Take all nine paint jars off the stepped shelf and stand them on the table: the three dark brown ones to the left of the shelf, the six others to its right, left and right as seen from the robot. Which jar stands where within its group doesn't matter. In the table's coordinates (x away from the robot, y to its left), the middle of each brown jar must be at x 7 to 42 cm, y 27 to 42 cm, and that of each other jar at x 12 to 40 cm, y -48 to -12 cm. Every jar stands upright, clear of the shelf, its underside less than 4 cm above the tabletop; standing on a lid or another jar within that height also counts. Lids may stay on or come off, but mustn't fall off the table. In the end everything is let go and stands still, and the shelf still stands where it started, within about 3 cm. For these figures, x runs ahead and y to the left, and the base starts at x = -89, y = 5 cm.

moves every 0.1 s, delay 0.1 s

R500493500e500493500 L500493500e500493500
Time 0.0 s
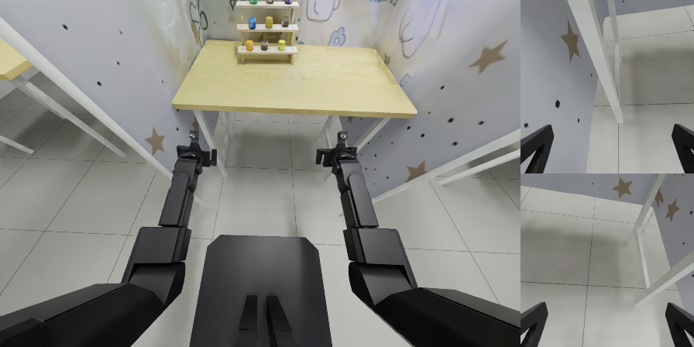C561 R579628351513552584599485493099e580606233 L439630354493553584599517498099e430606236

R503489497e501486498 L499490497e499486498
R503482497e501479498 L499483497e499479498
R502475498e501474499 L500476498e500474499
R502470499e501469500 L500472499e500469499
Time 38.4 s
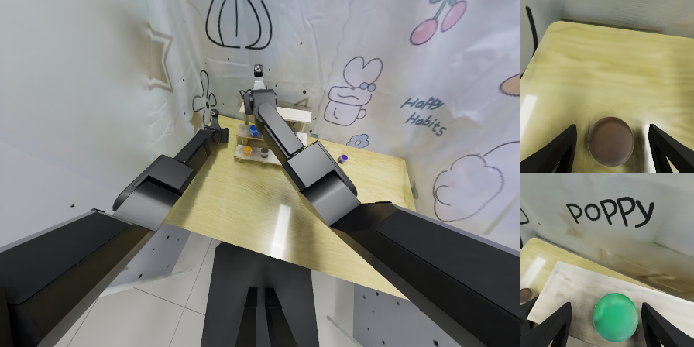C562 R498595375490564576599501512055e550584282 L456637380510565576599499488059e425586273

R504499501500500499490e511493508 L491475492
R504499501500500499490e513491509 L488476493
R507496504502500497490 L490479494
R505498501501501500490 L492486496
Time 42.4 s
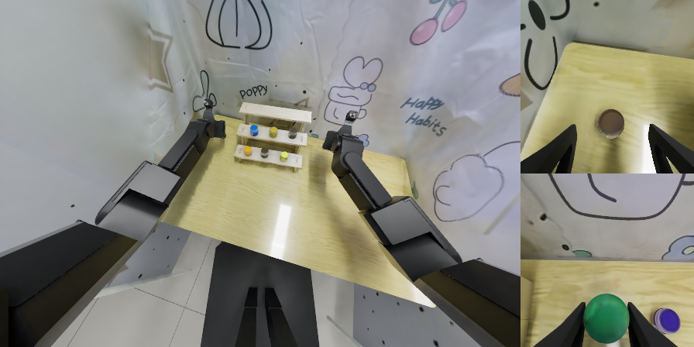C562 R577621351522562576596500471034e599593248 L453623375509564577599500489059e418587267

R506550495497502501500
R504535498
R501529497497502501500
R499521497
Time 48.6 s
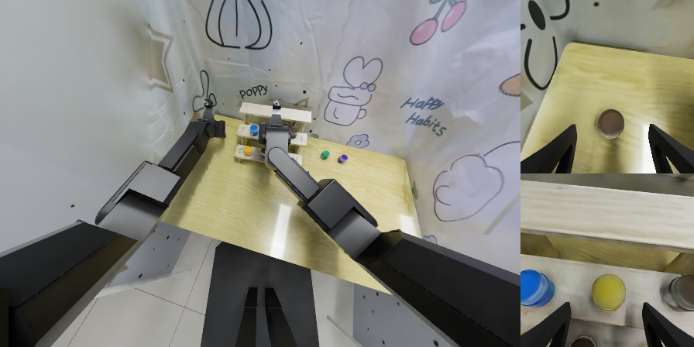C562 R514606352504563577600500495060e564596266 L453623375509564577599500489059e418587267

R501506507
R501505505e501496505
R501504506e502495506
R502504507
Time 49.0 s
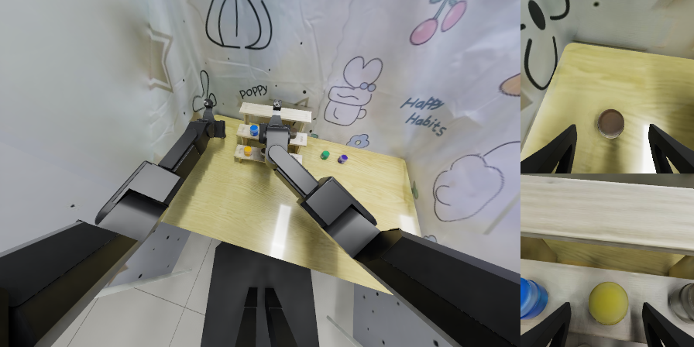C562 R514608355504564577600501494060e563595267 L453623375509564577599500489059e418587267

R502507505
R502509504
R502506504
R502502502499500500495
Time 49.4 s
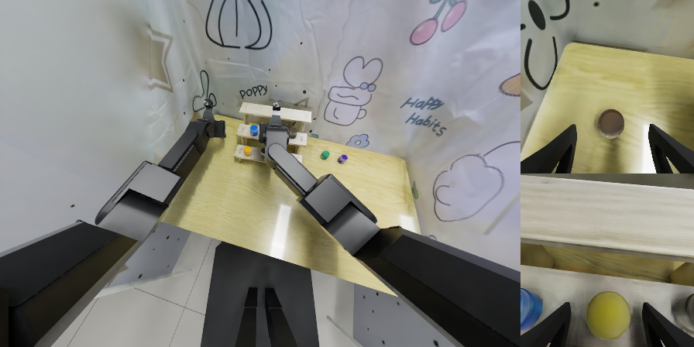C562 R514611356504564577600500494060e563595268 L453623375509564577599500489059e418587267

R502500501499500500495
R501499501500500501490
R501499501500500501490
R501500500499500501490
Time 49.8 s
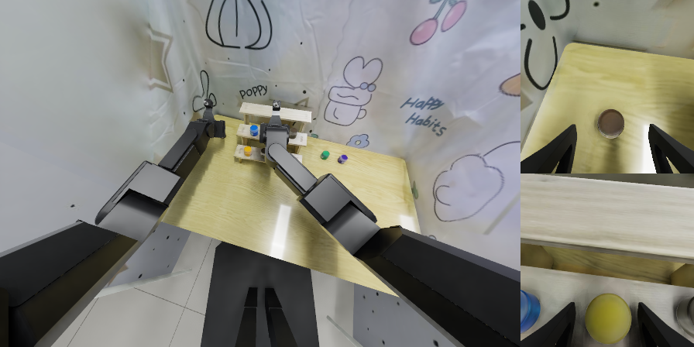C562 R514611357504564577600500495046e563595268 L453623375509564577599500489059e418587267

R501500500499501500490
R501499501500501501490
R501499501500500500490
R502499500500500500490
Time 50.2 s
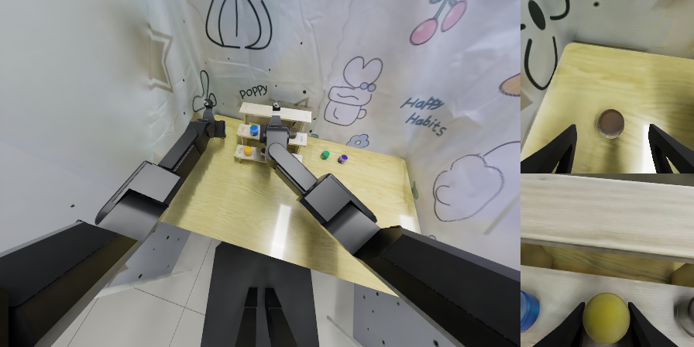C562 R515611357504564577600500494035e563595268 L453623375509564577599500489059e418587267

R500499500500500500495
R499499500500500500495
R500499500500500500495
R501499500500500500505
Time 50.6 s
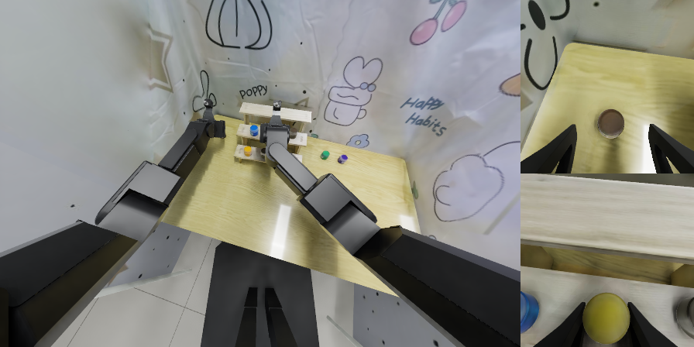C562 R515611357504564577600500494034e563595268 L453623375509564577599500489059e418587267

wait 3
R499493498
R499488496
R498476492
R498465490
R510458486503499500500
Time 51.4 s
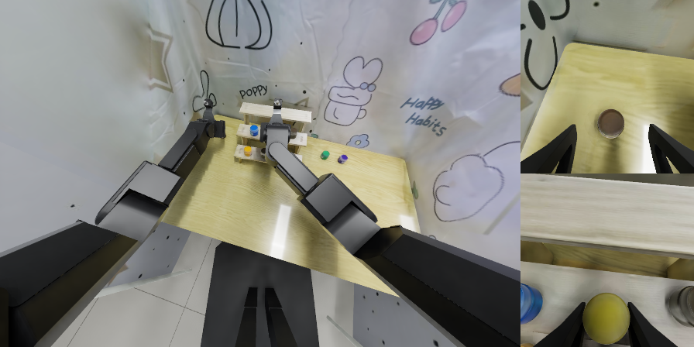C562 R515606354505567574600500493034e566594269 L453623375509564577599500489059e418587267

R521457483503498500500
R544471482504501500500 L500494498
R557482483504503500500 L500488495
R565492482502506500500 L502475491
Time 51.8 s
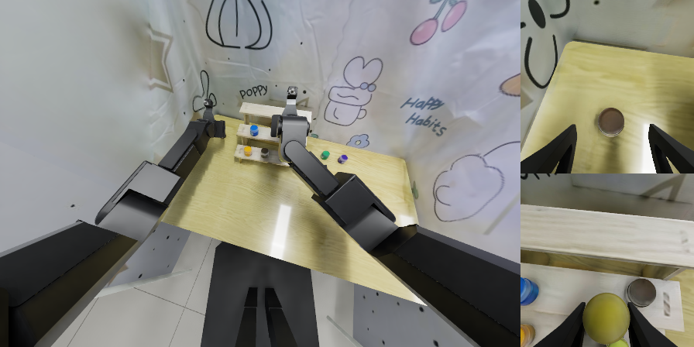C562 R529594348507564577600500492034e578592266 L453622375509564576599499489059e417587267

R567499479500509500500 L501468487501502500500
R564498480501511501500 L511458483502506501500
R563497481501512501500 L519451481502508500500
R564504481500512500500 L540453479503513500500
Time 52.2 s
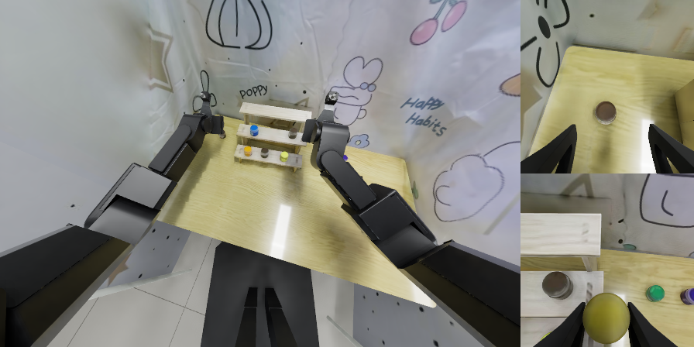C562 R555595341518564575597500477034e594592255 L456609368512566574599500484059e414586265

R564508481500512500500e528500463 L555460477503516500500
R562520481500512500500e522503459 L566474478502519500500
R557529481500512500500 L572481481502521499500
R550542483499510499500 L577490483501521498500e527507513
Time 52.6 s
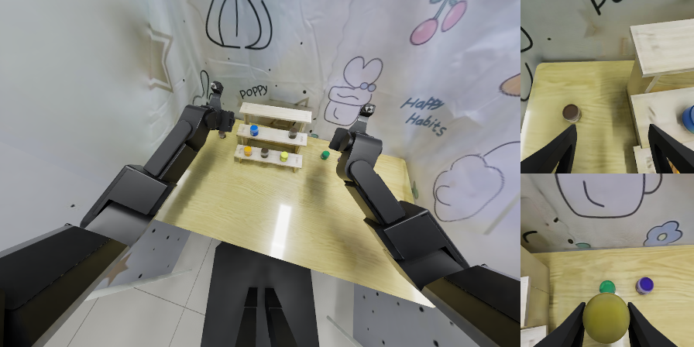C562 R579601334529563572592502461034e602593242 L475600359527566570593502463059e416587266

R544553486498509499500 L580490486501520498500e533506516
R533562487496507499500 L579494487501516498500
R523566490496504499500 L576497487501513500500
R512557492497502500500 L572499487500509500500
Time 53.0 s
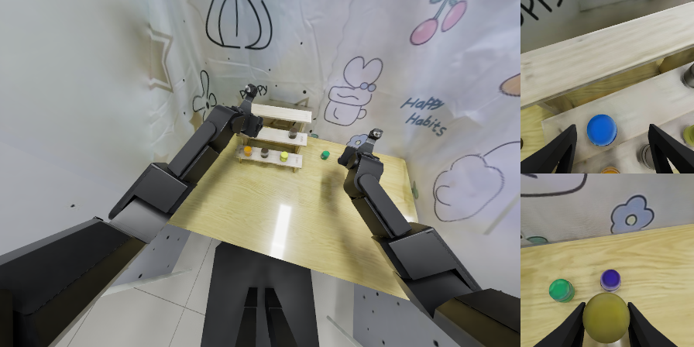C562 R592621332535561571589501454034e603595231 L503598353544564563582501443059e428589271

R506550492496501501500 L569501488500505499500
R504536494497501500500 L557501491
R503528495497502500500 L547500492
R499522495 L532500495
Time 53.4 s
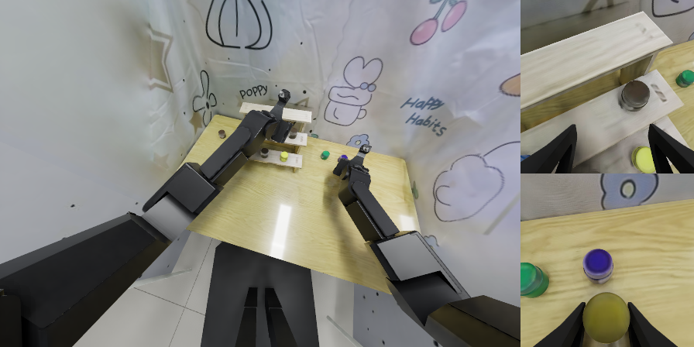C562 R594635331536563569588501453034e599598228 L524599348547563562580500440059e441591274

R498518495 L527499496
R499511496 L517498498
R500507496 L510498499
R499504496 L506497500
